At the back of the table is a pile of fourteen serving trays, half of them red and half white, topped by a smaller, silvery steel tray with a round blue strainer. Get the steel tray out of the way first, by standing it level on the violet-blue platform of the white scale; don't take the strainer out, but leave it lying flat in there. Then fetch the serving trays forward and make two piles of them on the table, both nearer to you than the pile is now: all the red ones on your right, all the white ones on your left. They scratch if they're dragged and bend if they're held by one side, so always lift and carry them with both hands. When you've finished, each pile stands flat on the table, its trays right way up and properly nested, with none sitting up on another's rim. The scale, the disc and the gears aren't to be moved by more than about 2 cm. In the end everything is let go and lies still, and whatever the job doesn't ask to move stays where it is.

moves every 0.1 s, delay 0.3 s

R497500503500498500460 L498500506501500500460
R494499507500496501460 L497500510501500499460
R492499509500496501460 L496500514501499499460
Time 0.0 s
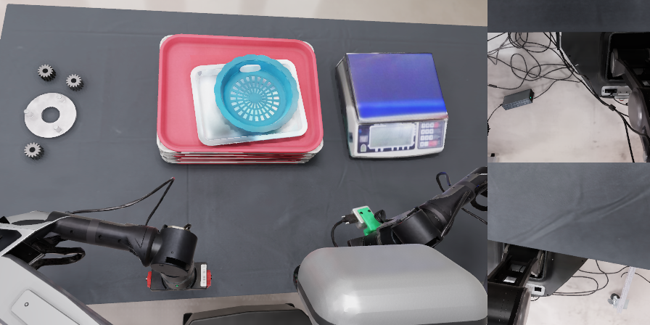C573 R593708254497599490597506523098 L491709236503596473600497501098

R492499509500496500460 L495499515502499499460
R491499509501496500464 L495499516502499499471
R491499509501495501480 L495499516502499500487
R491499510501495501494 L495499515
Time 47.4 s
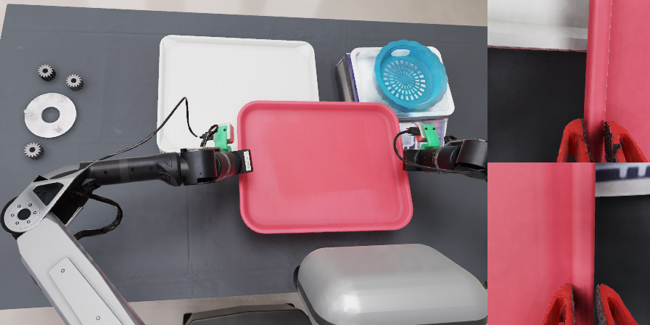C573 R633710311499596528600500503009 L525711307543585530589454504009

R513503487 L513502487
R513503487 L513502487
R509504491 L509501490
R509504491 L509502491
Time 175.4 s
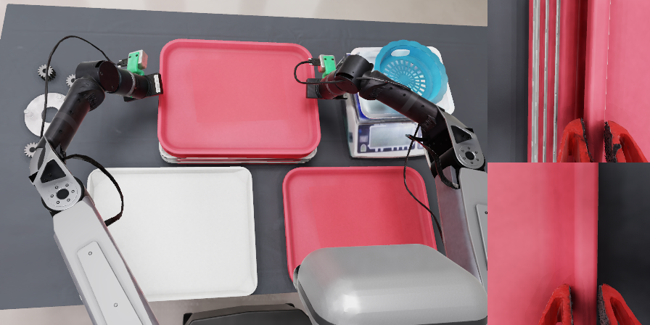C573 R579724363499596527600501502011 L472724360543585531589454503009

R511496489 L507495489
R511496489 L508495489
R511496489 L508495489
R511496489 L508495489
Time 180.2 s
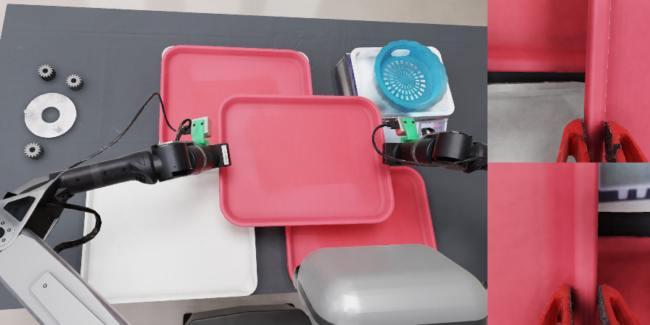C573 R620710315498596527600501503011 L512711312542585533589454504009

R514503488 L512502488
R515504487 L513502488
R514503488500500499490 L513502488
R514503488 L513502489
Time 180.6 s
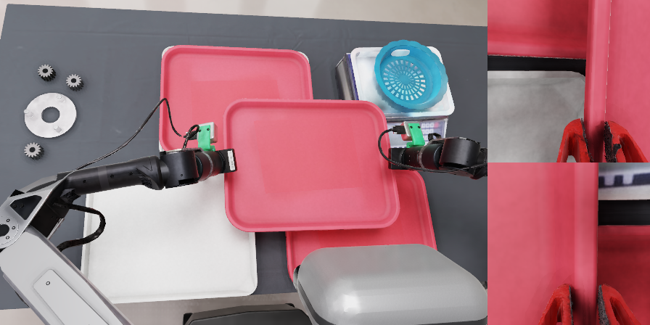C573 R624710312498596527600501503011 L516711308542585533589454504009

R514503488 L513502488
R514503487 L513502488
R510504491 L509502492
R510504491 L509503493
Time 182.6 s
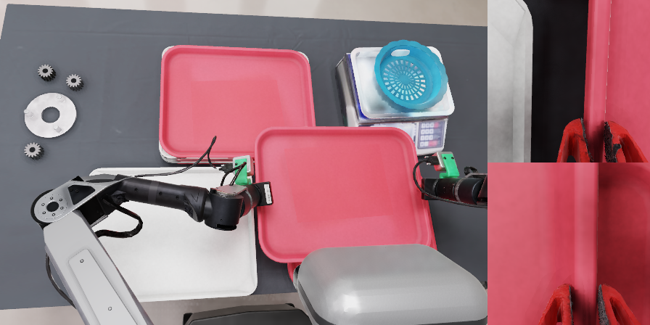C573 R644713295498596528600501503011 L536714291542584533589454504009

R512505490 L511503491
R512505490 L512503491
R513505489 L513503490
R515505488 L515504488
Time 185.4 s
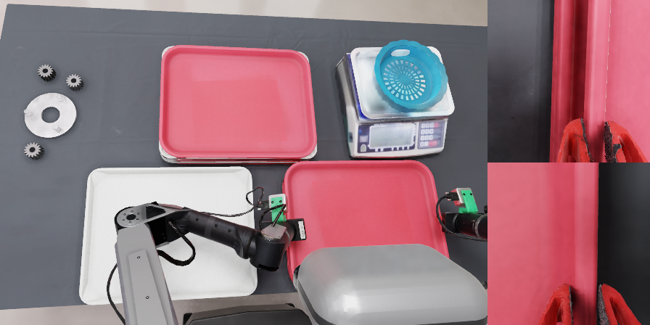C573 R667733278498596528600501503011 L560734274542584533589454504009

R505510496 L503509496
R505509496 L503508496
R504509497 L503507497
R503508497 L503506497
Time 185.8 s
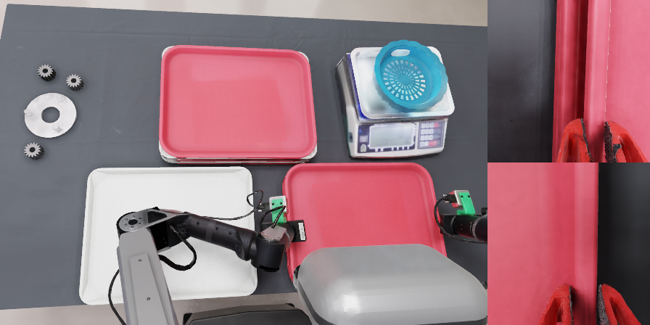C573 R668736277498596528600501503011 L560737274542584533589454504009

R503508498 L503506497
R503507498 L503506497
R503507498 L502505498
R503506498 L502505498
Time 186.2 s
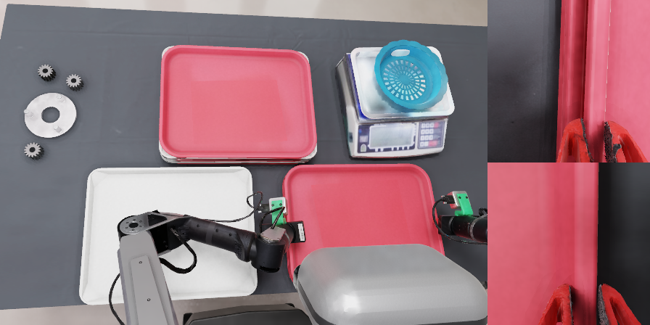C573 R669738277498596528600501503011 L561739273542584533589454504009

R503506498 L502505498
R503506498 L501504498
R503506498 L501504498
R503506498 L501504498
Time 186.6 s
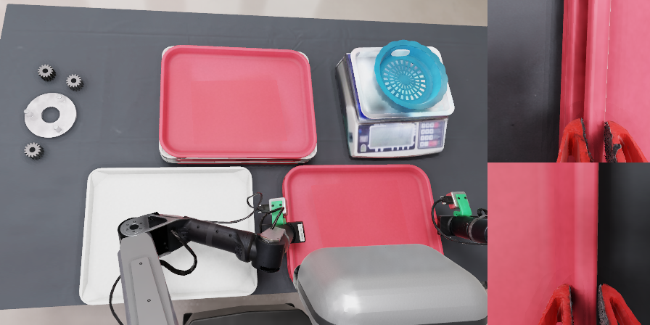C573 R669739277498596528600501503011 L561740273542584533589454504009

R503505498 L502504497
R503505498 L502504497
R503505498 L501504498
R503505498 L502504498
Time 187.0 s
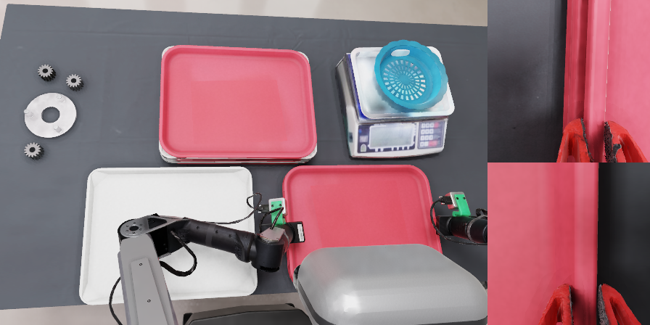C573 R669741277498596528600501503011 L561741273542584533589454504009

R503505498 L501504498
R503506498 L501504498
R503506498 L501504498
R503505497 L502504497
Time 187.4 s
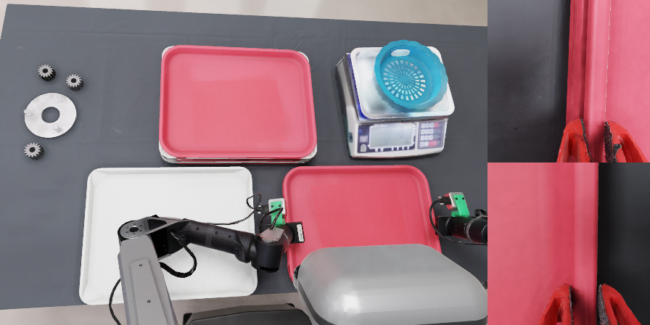C573 R669742277498596528600501503011 L561742273542584533589454504009

R503504497499500499515 L502503497499500499517
R503503497499500499515 L502502497499500499517
R502503497499500500512 L501502497499500499513
R502503497 L501503497
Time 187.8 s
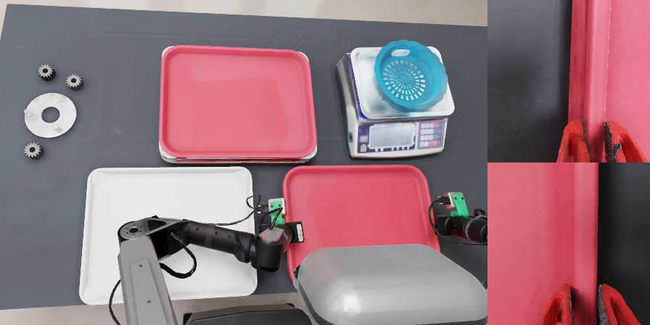C573 R669742277498596528600501503011 L561743274542584533589454504010

R502503498 L501503497
R501502498 L500502498
L500502498
hold
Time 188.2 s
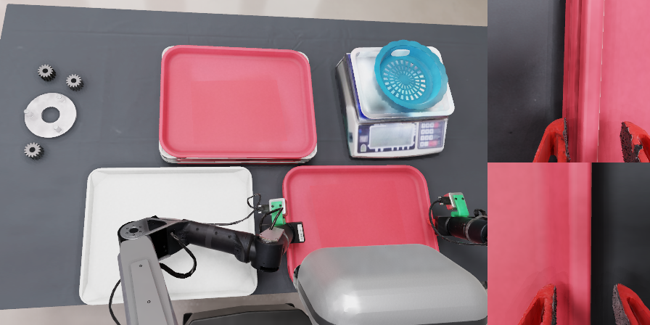C573 R670743277499596528600500503024 L562743273543584533588453503024

hold
hold
hold
R499494501 L499494500
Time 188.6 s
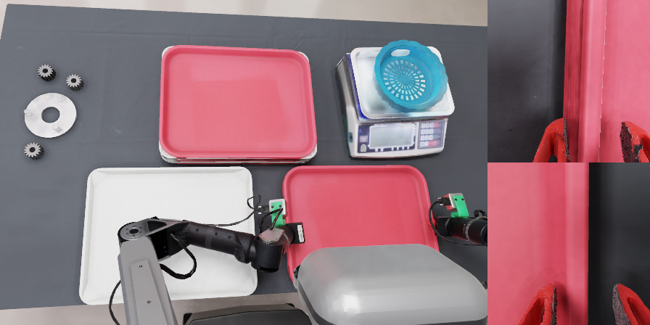C573 R670743277499596527600500503024 L562743273543584533588453504024

R499488501 L499488501
R499484502 L499485501
R497485505 L496486506
R493488507 L493490508
R493492507 L493494507
R491494507 L492496507
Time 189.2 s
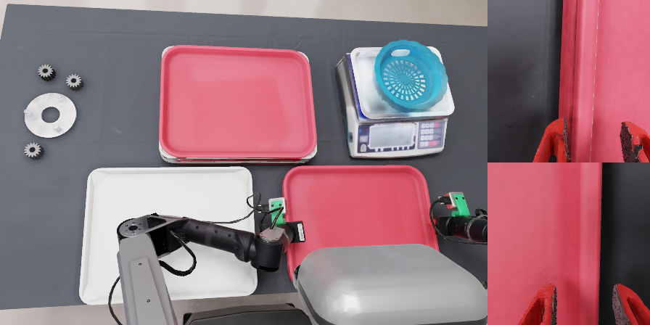C573 R668740277498596527600501503024 L561740274543584533588453504024

R489495508 L492496508
R485494510 L489495511
R485494511 L488495512
R485494511 L488496512
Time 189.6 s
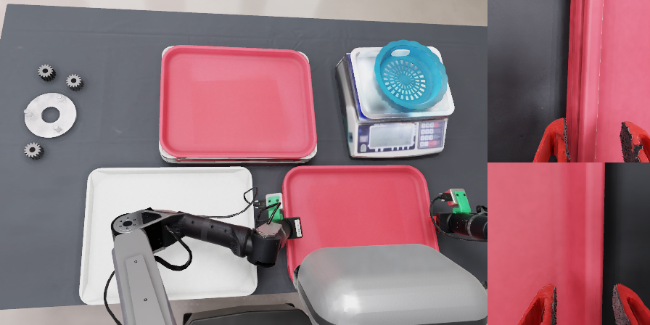C573 R667737279499596527600500503024 L559738276543584533588453504024

R485495511 L488496512
R484495511 L487496512
R484494511 L487496512
R489496507 L492497508
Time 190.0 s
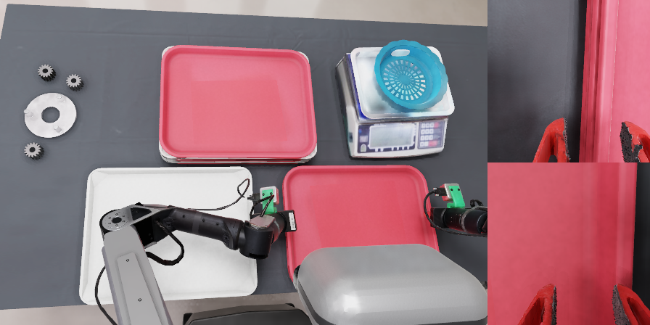C573 R661736283499596527600500503024 L554737280544584533588453504024

R490496508 L492497508
R490495508 L491497508
R486494511 L488496512
R485494511 L488496513
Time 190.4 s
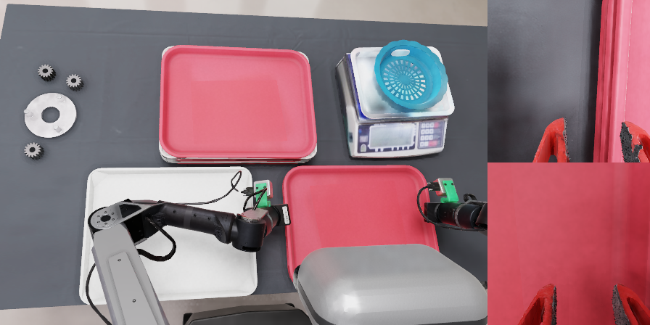C573 R658735285499596527600500503024 L551736283544584533588453504024

R485494511 L488496513
R485494511 L488496512
R485495511 L488496513
R485494511 L488496512
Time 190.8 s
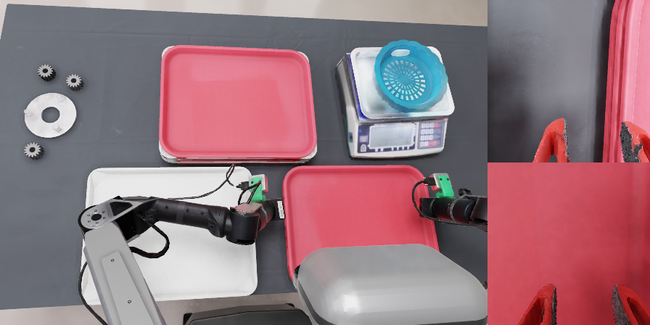C573 R654733288499596527600500503024 L547734287544584533588453504024

R490496507 L491497508
R490496508 L492497508
R490495508 L491497509
R487494511 L488496512
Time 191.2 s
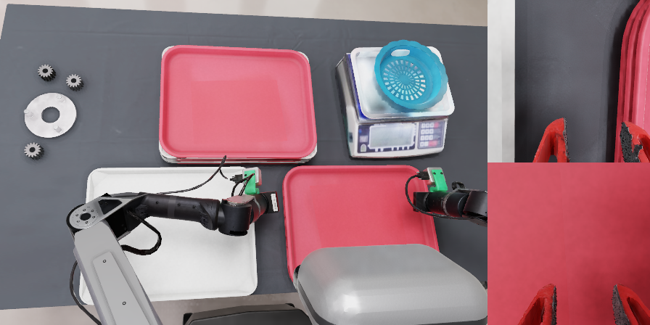C573 R649732292499596527600500503024 L543733291544584533588453504024

R486494512 L487496513
R487494512 L488496513
R488495512 L488496512
R488494512 L488496512
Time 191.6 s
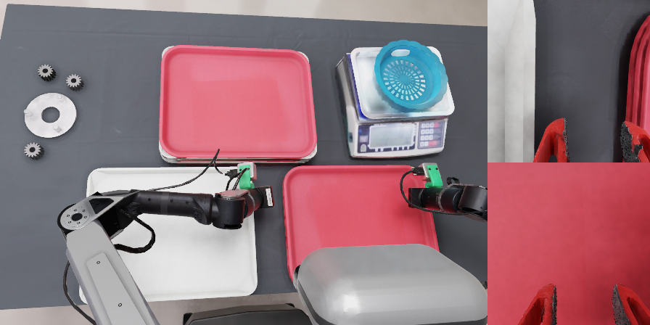C573 R645731294498596527600501504024 L540732294544584532588453504024

R487494512 L488496512
R491496508 L492497508
R492496508 L493497508
R492496509 L492497509
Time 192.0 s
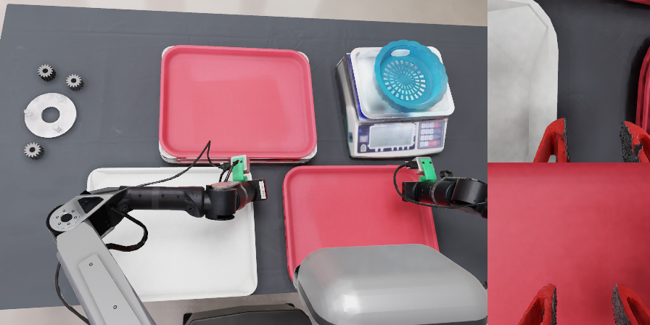C573 R640729298498596527600501504024 L536731298544584532588453504024

R489494512 L489496512
R488494513 L488495512
R488494513 L488495512
R488494512 L488496512
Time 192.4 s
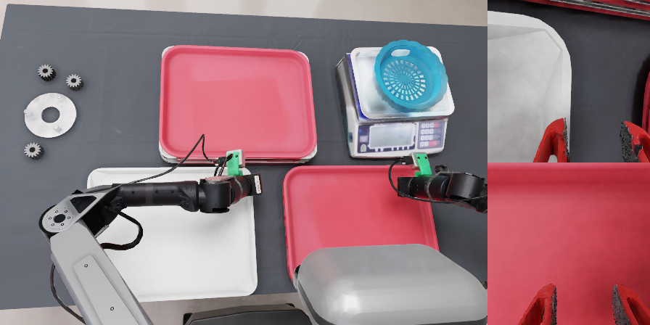C573 R637728301498596527600501504024 L533731301544584532588453503024

R488494512 L488496512
R488494512 L488496512
R492496508 L492496508
R492496508 L492496508
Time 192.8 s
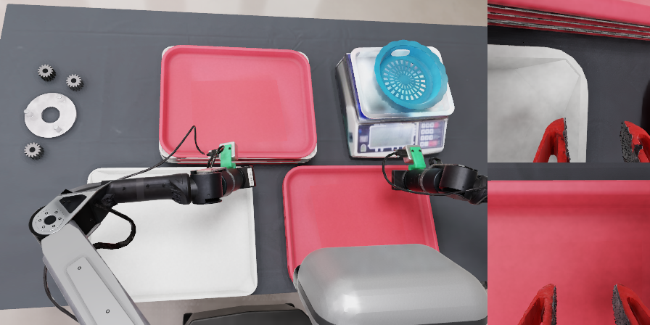C573 R633727304498596527600501504024 L528729305544584532588453503024

R492495509 L492496509
R490494512 L489496512
R488494513 L489496512
R488494512 L489496512
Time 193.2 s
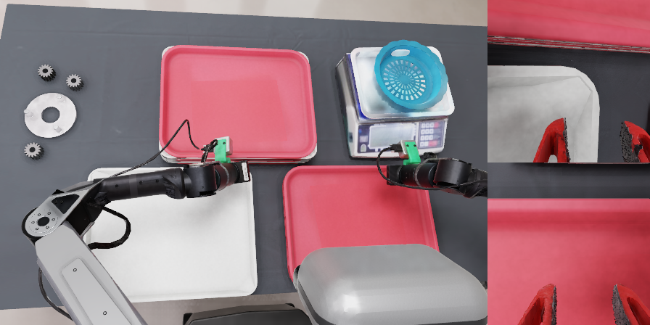C573 R629726307498596527600501504024 L525729308543584532588453503024

R488494512 L489495512
R489494512 L488495512501500500500
R489494512 L489495512
R493496508 L493497507
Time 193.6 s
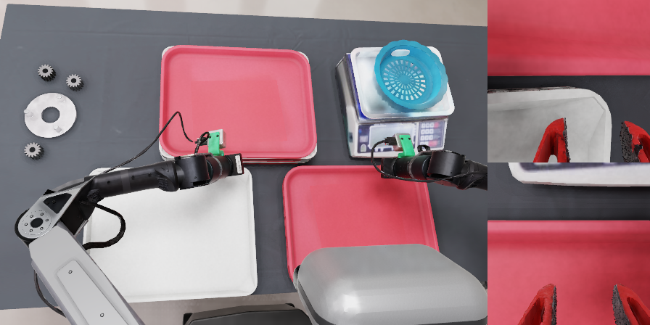C573 R624724312498596527600501504024 L520727313543584532588453503024

R492496508 L493497507
R492496510 L492498508
R489495512 L489498512
R489495512 L488498513
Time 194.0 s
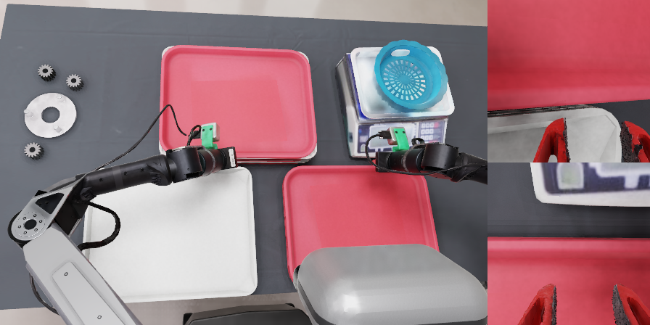C573 R621723315498596527600501504024 L517727316543584533588453503024

R489495512 L489498512
R489495513 L489498512
R489496511 L490497511
R489497511 L490497511
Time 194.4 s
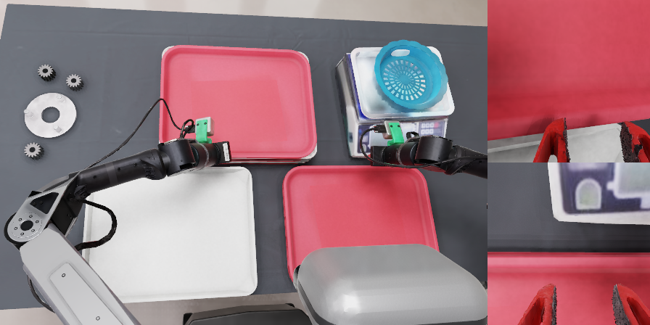C573 R618722319498596527600501504024 L513727320543584533588453503024

R489497512 L490498511
R489498513 L490499511
R489498512 L490498512
R489498512 L489498512
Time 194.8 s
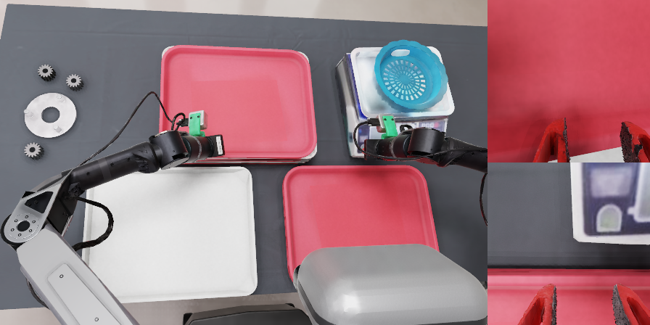C573 R614722323498596527600501504024 L509726324543584533588453503024

R489498512 L489498512
R489498512 L489498512
R488498512 L490498512
R492498508 L494497508
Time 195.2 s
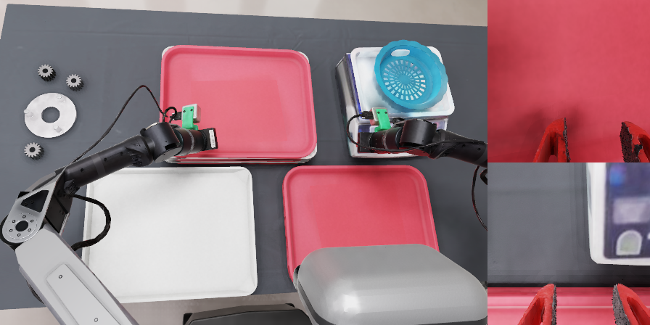C573 R609722328498596527600501503024 L504727328543584533588453503024

R492498508 L495497507
R492499510 L494498509
R490499512 L491498512
R488500512501501499500 L491498512
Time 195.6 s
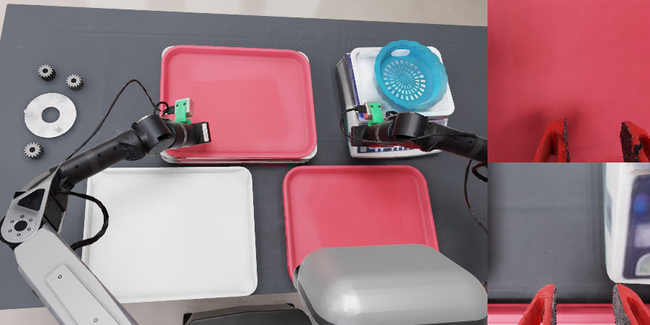C573 R606722331498596527600501503024 L501727331543584532588453503024

R488500512 L492497511
R488500513 L492497512
R489500513 L493497512500501500500
R489499513 L493498512
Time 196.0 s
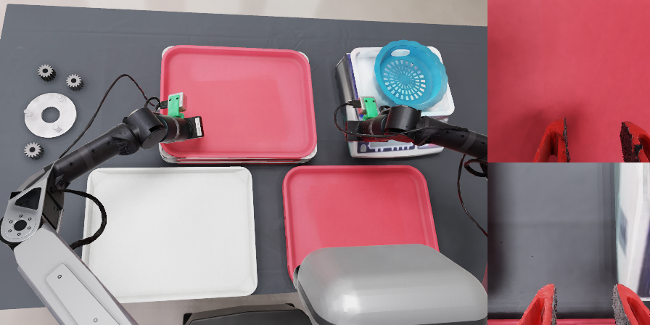C573 R602722335499596527600501502024 L496727335543584533589454503024

R489499513 L493497511
R488500513 L493498511
R488501513 L492498512
R487501512 L493498512
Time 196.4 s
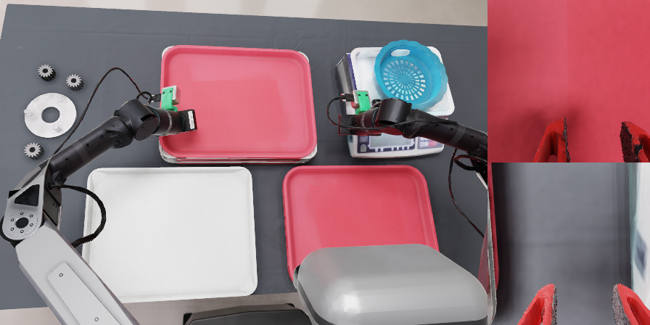C573 R599723340500596528600500501024 L492727339543584532589454503024

R488501512 L493497512
R487501512 L493497512
R487501512 L493497511
R487501512 L493498511
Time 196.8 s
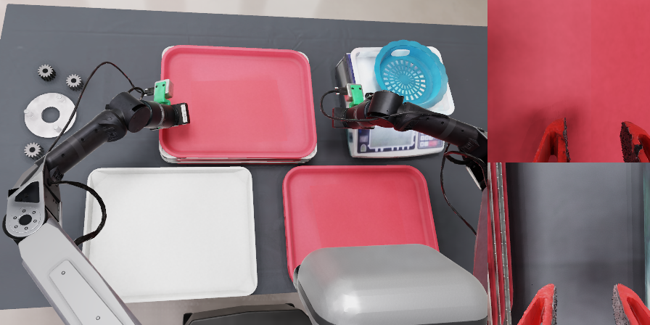C573 R596724344500596528600500501024 L488727343543584532589454503024

R491500507 L498498507
R491500507 L498498507
R492501510 L496498509
R490501513 L493498511
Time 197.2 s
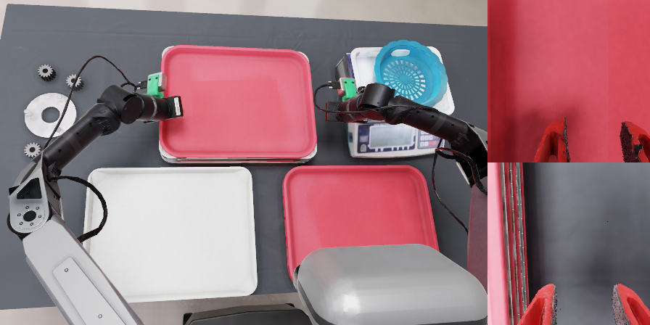C573 R591725348500596528600500502024 L483727348543584533589454503024

R488501512 L493498511
R487501512 L494498511
R487501512 L494498511
R488501512 L494497511
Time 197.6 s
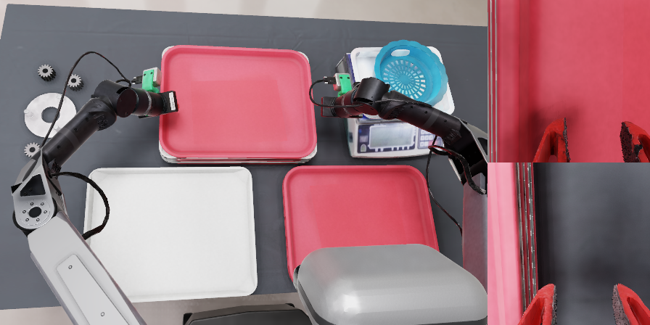C573 R589726352500596528600500501024 L480727351543584533589454503024

R488501511 L495497511
R491500508 L498497508
R492501507 L499498506
R493501507 L499499506
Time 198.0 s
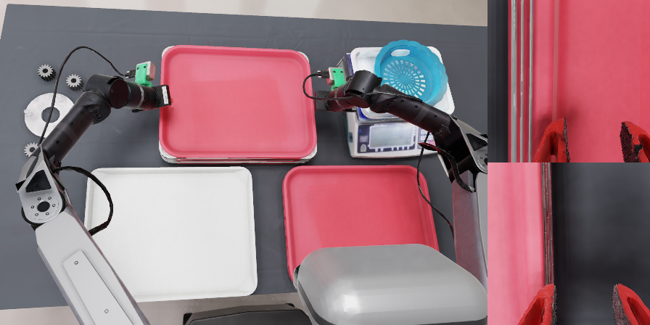C573 R586727357500596528600500502024 L476727355543584533589454503024

R492501508 L498500507
R492500507 L499500506
R492500506 L501500505
R495500504 L502500503
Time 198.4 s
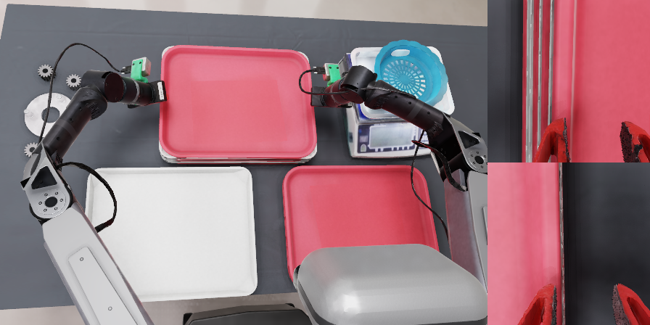C573 R583727360500596528600500502024 L473727357543584533589454503024

R496501503 L503501502
R497502503 L503503502
R497503503 L502504502
R496503502 L503504501
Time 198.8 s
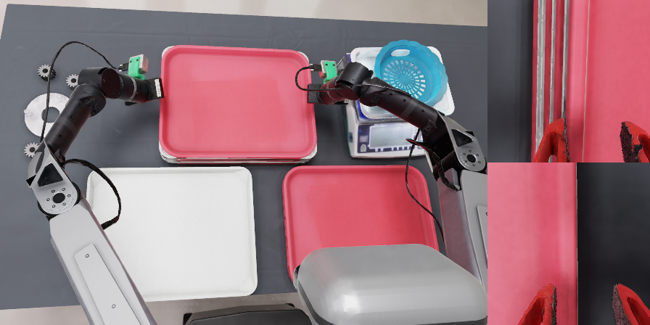C573 R581728362500596528600500502024 L472727359543584533589454503024

R496503502 L503504500
R497502501 L503503500
R498503500 L504503500
R499504500 L505503499
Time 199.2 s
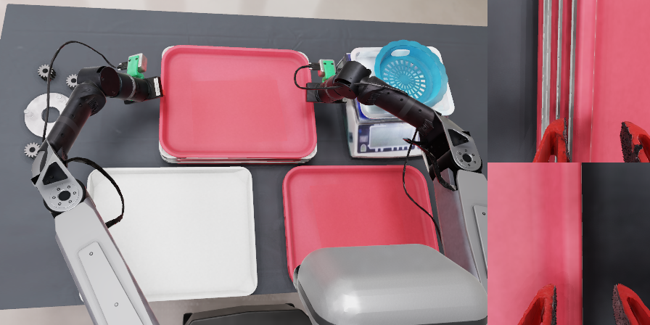C573 R581729363500596528600500502024 L471729360543584533589454502024

R499504500 L504504499
R499503500 L504503499
R499503500 L504503499
R500503500 L504502500
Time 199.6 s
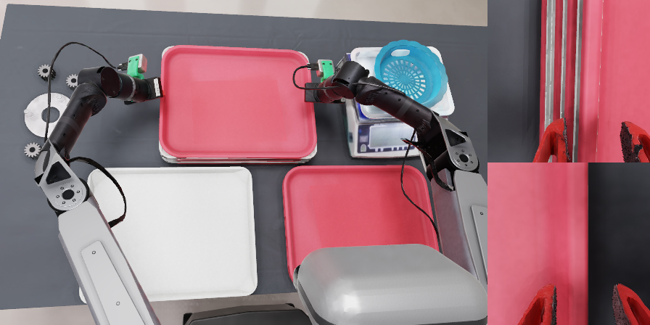C573 R580730363500596528600500502024 L471730361543584533589454502024

R500503500 L504503500
R500503500 L504503500
R500502501 L505503499
R500502501 L504502499
